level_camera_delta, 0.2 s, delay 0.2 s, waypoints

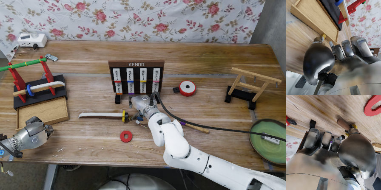R -50 814 479, -54 83 16, -5 16 -99, 38, tips 29 -135 247, 29 -183 246, 29 -143 144, 51 -138 138, 63 -148 117. L -424 824 408, -29 56 78, 92 -7 39, 29, tips -44 150 229, -42 188 229, -14 157 133, 6 160 130, 24 168 117. Camera 877, 0 82 57, 100 0 0

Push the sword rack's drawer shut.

R500500500500500500499t500500500i500501500l500500500 L501511493503507508503t500501500i500500500
